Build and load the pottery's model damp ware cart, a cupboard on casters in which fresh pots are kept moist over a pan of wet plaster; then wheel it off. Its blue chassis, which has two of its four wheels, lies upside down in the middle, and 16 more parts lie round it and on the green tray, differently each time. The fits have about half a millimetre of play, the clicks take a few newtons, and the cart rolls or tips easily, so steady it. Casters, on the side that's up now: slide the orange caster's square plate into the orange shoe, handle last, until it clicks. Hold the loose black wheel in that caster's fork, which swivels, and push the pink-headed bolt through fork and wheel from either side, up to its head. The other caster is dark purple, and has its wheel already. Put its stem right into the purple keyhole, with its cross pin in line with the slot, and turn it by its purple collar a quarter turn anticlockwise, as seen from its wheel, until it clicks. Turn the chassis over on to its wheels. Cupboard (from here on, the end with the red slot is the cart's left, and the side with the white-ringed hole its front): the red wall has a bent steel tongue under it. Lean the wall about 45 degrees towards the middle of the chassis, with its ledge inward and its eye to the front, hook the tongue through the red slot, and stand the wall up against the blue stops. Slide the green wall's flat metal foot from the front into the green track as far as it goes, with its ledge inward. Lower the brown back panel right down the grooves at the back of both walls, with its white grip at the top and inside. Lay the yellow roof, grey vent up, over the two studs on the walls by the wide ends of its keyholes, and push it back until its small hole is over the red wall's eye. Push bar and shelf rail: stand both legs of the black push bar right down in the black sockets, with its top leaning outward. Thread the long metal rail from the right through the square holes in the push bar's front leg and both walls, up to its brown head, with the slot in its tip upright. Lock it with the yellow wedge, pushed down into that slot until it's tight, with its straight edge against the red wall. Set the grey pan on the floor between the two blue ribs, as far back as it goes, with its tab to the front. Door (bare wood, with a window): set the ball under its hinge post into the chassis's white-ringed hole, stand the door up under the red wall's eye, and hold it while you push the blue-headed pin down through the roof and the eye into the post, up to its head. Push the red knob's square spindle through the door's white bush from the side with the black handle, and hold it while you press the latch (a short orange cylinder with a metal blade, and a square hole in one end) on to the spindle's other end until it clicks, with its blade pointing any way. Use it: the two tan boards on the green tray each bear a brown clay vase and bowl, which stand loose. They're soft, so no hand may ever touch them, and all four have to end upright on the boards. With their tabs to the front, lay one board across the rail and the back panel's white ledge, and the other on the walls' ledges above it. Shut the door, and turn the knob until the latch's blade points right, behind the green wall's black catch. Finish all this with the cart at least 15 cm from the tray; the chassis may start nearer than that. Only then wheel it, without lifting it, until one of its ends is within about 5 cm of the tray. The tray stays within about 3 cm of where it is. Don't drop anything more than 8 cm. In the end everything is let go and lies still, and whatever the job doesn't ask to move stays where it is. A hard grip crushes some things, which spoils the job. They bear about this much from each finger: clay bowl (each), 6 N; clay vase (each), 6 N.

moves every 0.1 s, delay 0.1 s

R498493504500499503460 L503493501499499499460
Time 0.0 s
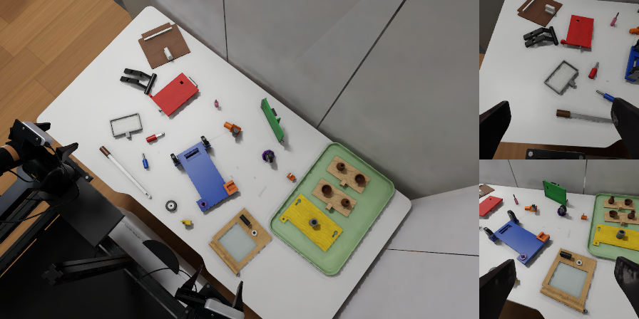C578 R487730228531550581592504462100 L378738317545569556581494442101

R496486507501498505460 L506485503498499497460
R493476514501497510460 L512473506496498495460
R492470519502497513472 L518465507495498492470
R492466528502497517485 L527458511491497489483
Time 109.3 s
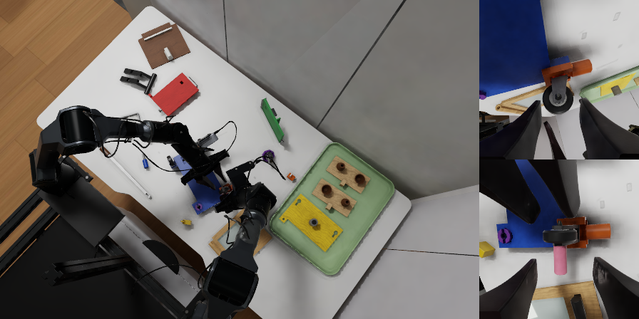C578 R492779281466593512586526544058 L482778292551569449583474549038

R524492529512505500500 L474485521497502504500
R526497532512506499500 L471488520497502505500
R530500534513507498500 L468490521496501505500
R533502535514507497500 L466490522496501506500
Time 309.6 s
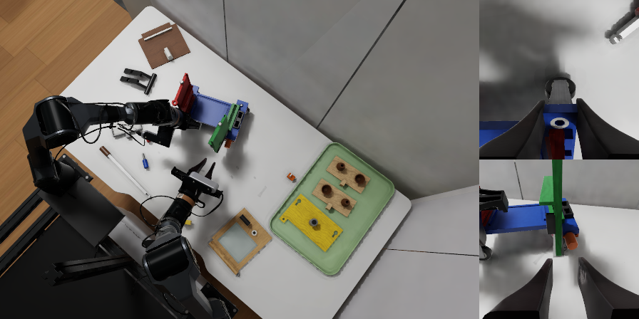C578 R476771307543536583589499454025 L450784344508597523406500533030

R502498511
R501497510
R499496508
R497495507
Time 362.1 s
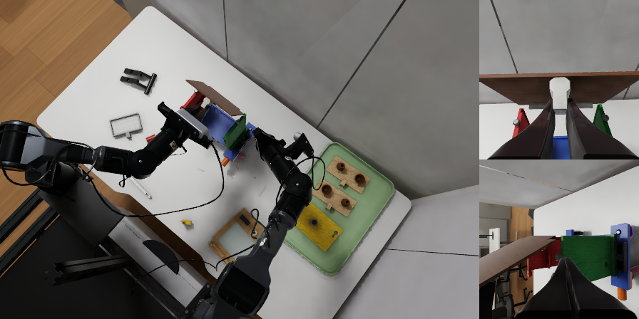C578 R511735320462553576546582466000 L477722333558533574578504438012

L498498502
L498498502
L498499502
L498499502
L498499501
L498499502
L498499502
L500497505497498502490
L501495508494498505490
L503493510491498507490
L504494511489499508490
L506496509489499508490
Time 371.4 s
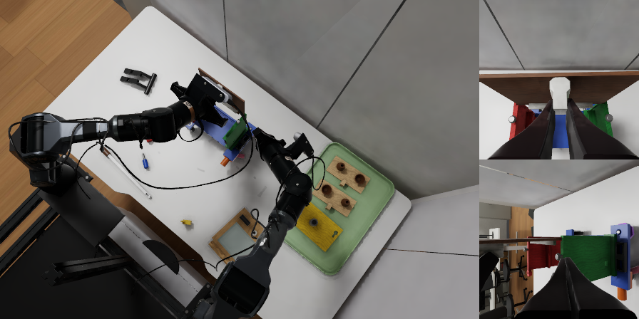C578 R511735320462553576546582466000 L483724341544569558579501439012

L500511499
L500513499
L501512499
L501511499
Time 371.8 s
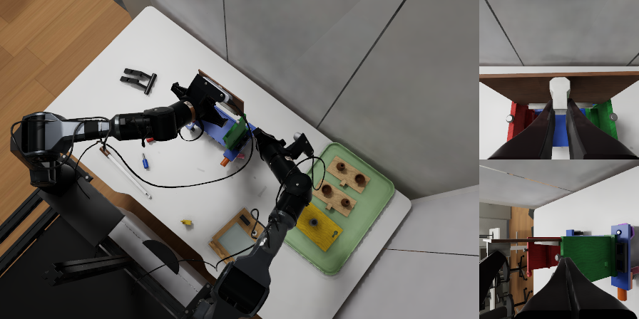C578 R511735320462553576546582466000 L482727341543570556579501439012

L500509499
L500509499
L500508499
L500508500
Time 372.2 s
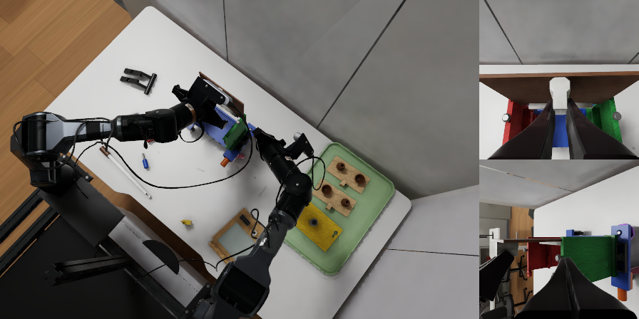C578 R511735320462553576546582466000 L482730341543570556579501438012

L500506500
L500504500
hold
hold
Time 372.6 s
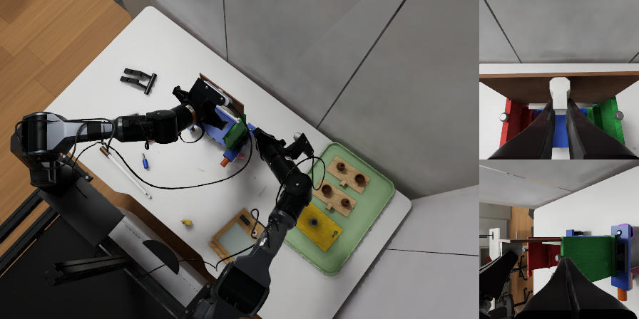C578 R511735320462553576546582466000 L482732341544570556579500438012

hold
L500507499
L500514499
L500519500
L500521500
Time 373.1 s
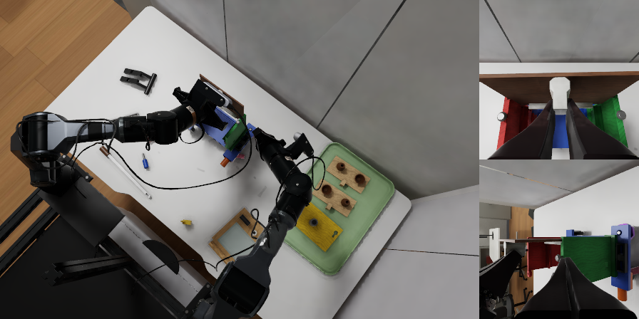C578 R511735320462553576546582466000 L482734341544570556579500439012

L500522500
L500521500
L500521500
L500520500
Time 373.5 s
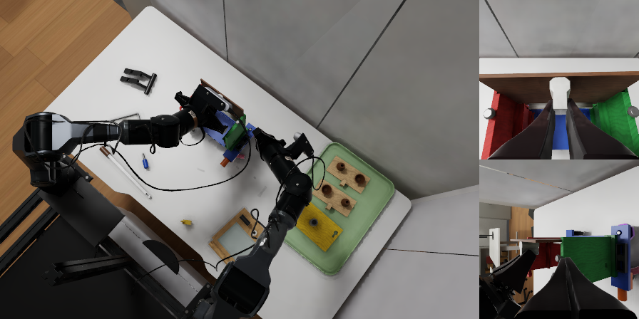C578 R511735320462553576546582466000 L482741341544570556579500439012

L500514500
L500512500
L500511500
L500510500
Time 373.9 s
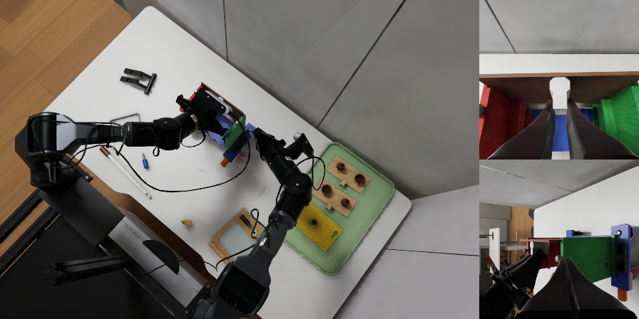C578 R511735320462553576546582466000 L482747341544570556579500439012

L500508500
L500507500
L500505500
L500505501
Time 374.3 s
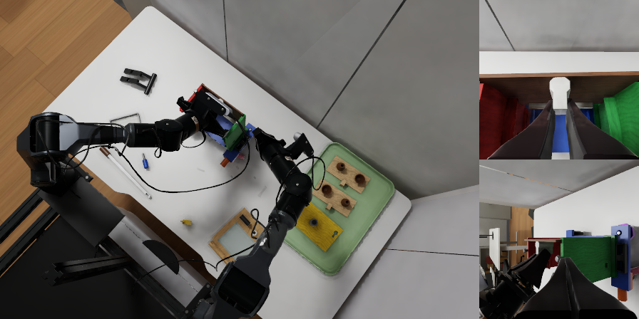C578 R511735320462553576546582466000 L482749341544570556579500439012

L500505501
L499505500
L500505500
L500504500
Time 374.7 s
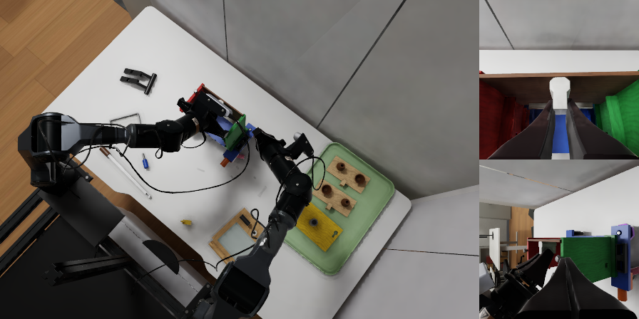C578 R511735320462553576546582466000 L482751341544570556579500439012

L500502500
hold
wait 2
L499501500500500501514
L499501500500500501511
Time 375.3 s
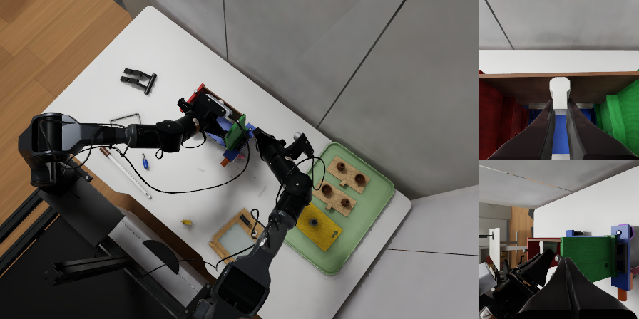C578 R511735320462553576546582466000 L482752341544570556579500439012

L499501500500500501509
hold
hold
hold
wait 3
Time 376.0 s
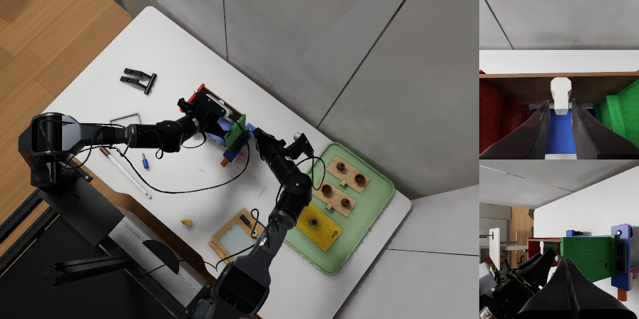C578 R511735320462553576546582466000 L482752341544570556579500439022

hold
hold
hold
R505502497498501498540 L498494495
R510504493496503497540 L495488490
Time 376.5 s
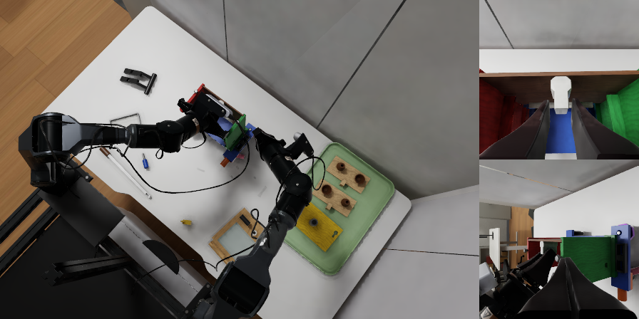C578 R511735320462553576546582466005 L482752341543571556579500439022

R518509489493505495531 L488485481499502500530
R526513485491507493511 L484481472498504500530
R532519482490509491500 L482491464494507500517
R535521481489510490500 L481501459492509501500
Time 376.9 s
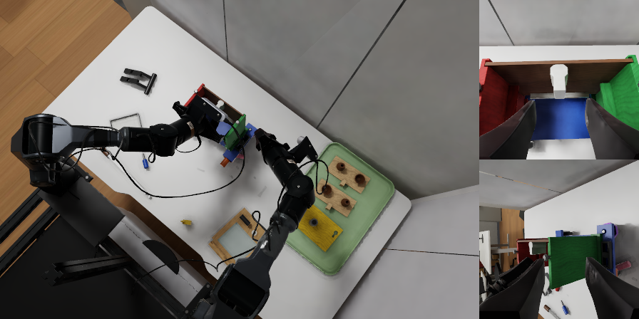C578 R515738317467560573549577459041 L479748336544572554578500437050

R531520483491509491500 L484507463491509502500
R532520482491509491500 L491512462490511501500
R534521480491510490500 L497514461489512499500
R536522478490510490500 L499516459489513499500
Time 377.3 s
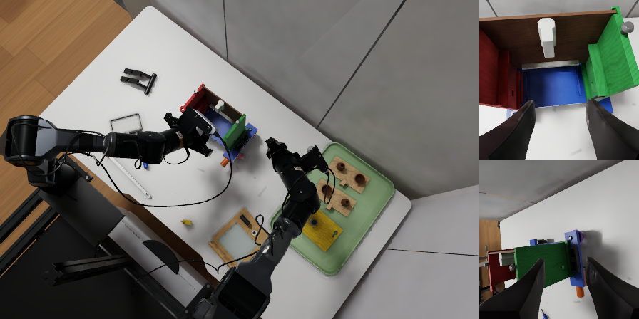C578 R525744311480570569551567447041 L473752325545578543573496431051

R538522476491510489500 L501516459488513498500
R538521475491510489500 L503515458488513497500
R538520474491510488500 L503515458488513496500
R527513482494507491500 L503508470491509496500
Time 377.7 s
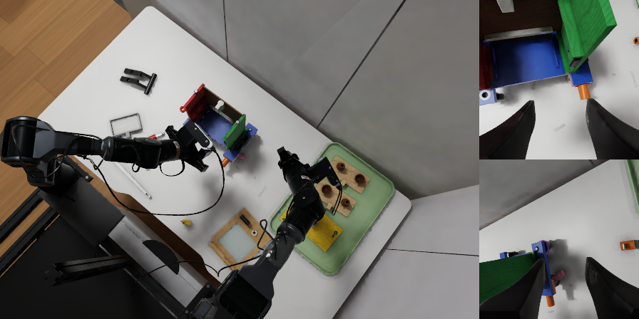C578 R534750304492577563552557437041 L472758315548583529565488425051

R527512481494506491500 L504507470491508495500
R529513478494507490500 L505507468490508494500
R534516474493508488500 L505509462489510492500
R527512480495506490500 L504506470492508494500
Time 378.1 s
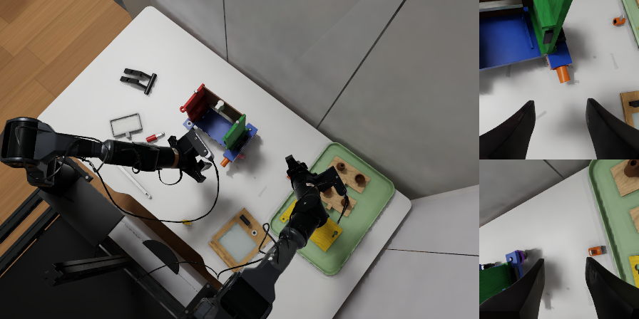C578 R543755297505582557552546428041 L472762304553583513556477421051

R527510479495506490500 L505506473492506492500
R529510476494506489500 L507506473491505490500
R534512471493506487500 L507509469490505488500
R527509479495505490500 L506506476493504491500
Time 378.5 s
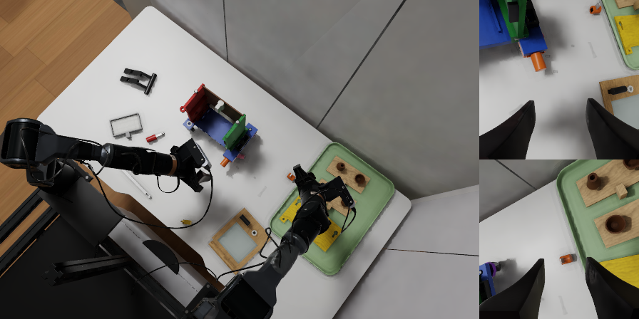C578 R551760289517585550552536422041 L473765296560580502549465420051

R526508478495504489500 L506505485496501490500
R528508475494504487500 L506504493498498488500
R532509469493504485500 L506506496498496486500
R525506477495503489500 L504504497500496490500
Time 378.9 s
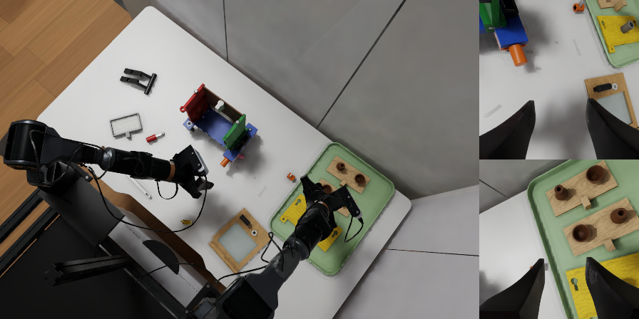C578 R558763283526586544552526419041 L474767292567575497545456422051

R525505477496502488500 L501504506503493491500
R526505474495501486500 L499504514506492491500
R528506470494500485500 L497505520507490491500
R529507466494498483500 L493507527510488493500
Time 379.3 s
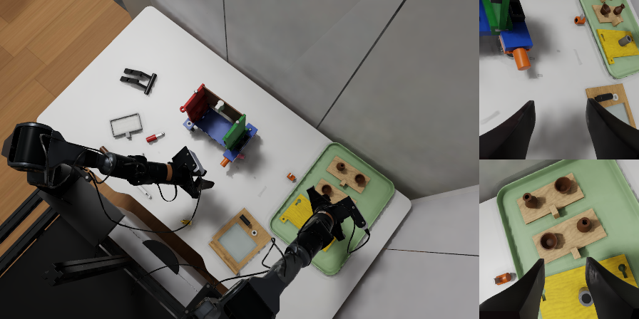C578 R566766272539584537553512416041 L475770294574567504546453425051

R527507465494495482500 L489507531513487494500
R522506471496495484500 L489505528512488496500
R514507475496490484500 L484505531513488498500
R508508477497486484500 L480506534515487500500
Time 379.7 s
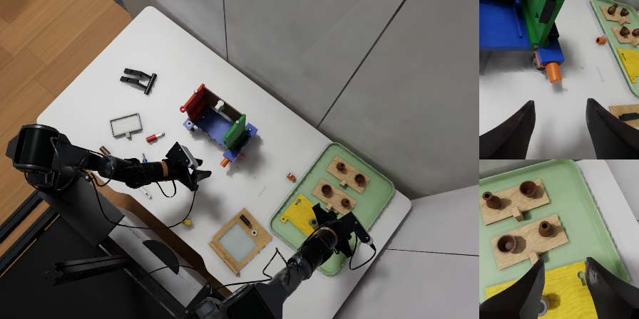C578 R573770261551580533556498417041 L472773303576562521554459426051

R504506483498487488500 L483504527513490500500
R494508489501485492500 L480504528514490501500
R484510494503482495500 L477504531515489503500
R482510498503483496500 L480503526513491503500
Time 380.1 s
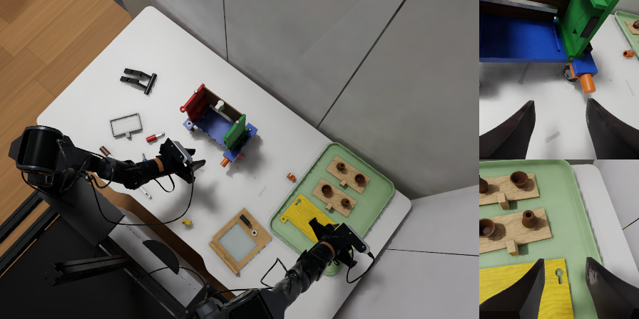C578 R574774254555574538566488426041 L466775312572559538562470428051

R474511501504483499500 L476502528514490504500
R469512503505482501500 L474502528515490505500
R472510503504485502500 L478501523513492504500
R472509505505486503500 L479501521511492504500
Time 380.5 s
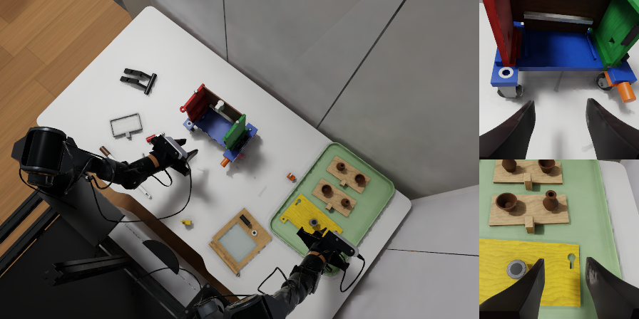C578 R566778252548573549579489439041 L459776321564556553571483432051

R474508505505488504500 L481499519510493504500
R475507505505490504500 L482499518510494504500
R480506505504492504500 L485499514508495503500
R483507506504494504500 L488500513507496503500
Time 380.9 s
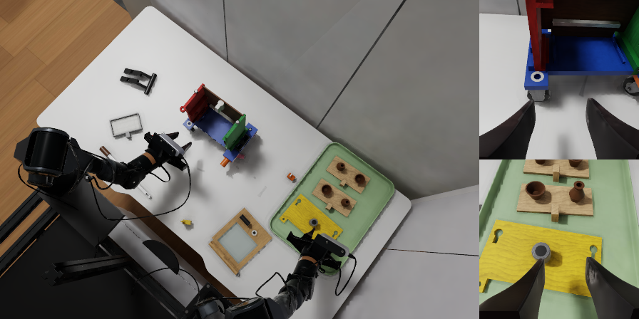C578 R558780253540572557585494448041 L454776326558553562576492435051

R486508506503495504500 L490500512506497502500
R486510506503495504500 L491500512506497502500
R487509505502495504500 L492500512505497502500
R490507504502496503500 L493500510505498502500
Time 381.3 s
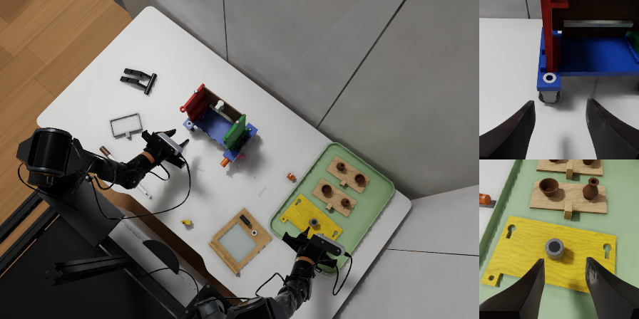C578 R555781254535571561588498452041 L452777329555552565578497437051

R493507506502497502500 L496500510504498501500
R496508507502498502500 L499501509503499500500
R497509508 L501502510
R498507507 L502500507
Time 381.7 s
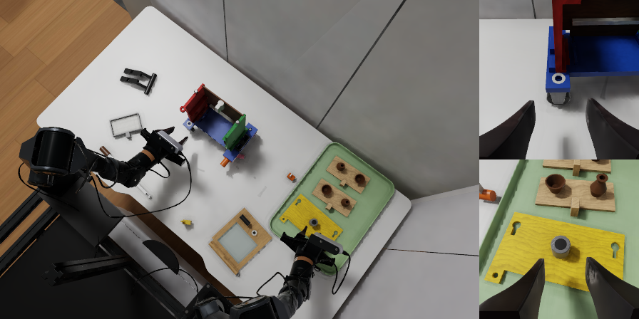C578 R554783255533572562589499454041 L451778331552552567579500438051

R499503506 L503497504
R499501506 L503495502
R499500506 L503495502
R499500505 L503495501
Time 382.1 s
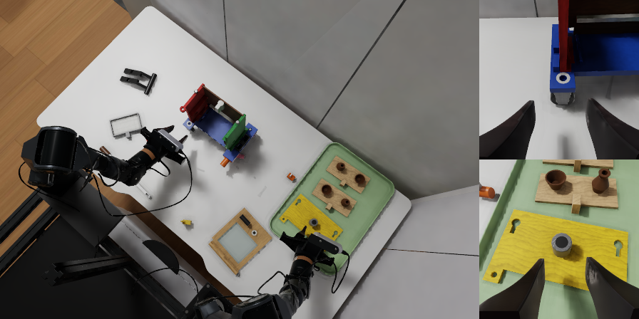C578 R554784255533572561589499454041 L450779332552552568579501439051

R499500505 L504495501
R499500505 L504495502
R499500505 L503495502
R499500505 L503495502
R500500505 L503495501
R500500503 L503495501
L503495501
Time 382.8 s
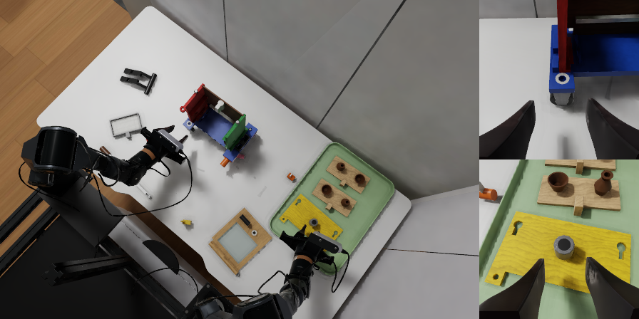C578 R553784256532571563589500454041 L451779332552552568579501439051

L503495502
L503495502
L502496501
L502496501
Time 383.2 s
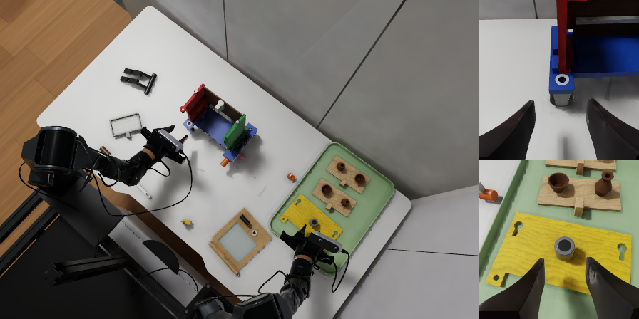C578 R553784256532571563589500454041 L451779332552552568579501439051

L502497501
L502497501
L502497501
L502497501
L502497501
L502497501
L502497501
L501498501
hold
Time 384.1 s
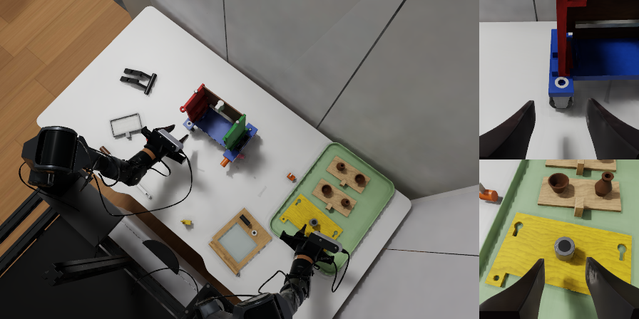C578 R553784256532571563589500454041 L451778333553551568579501439051

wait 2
R503506506 L505503506
R505511511 L509507511500499500500
R505510510 L509506511
R506508509 L508506510
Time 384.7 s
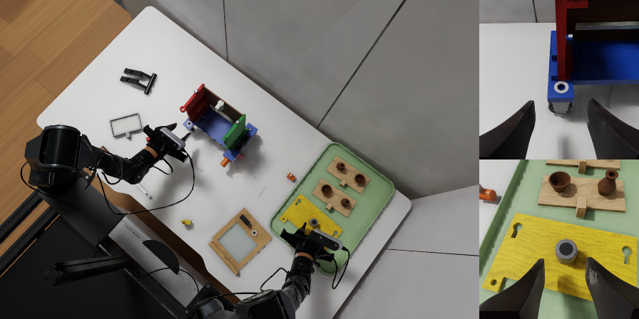C578 R554787258531571563589501455041 L453779335553550569579501439051

R506507508 L507507508
R506507508 L507508508
R504507507 L506507507
R503505505 L504505504
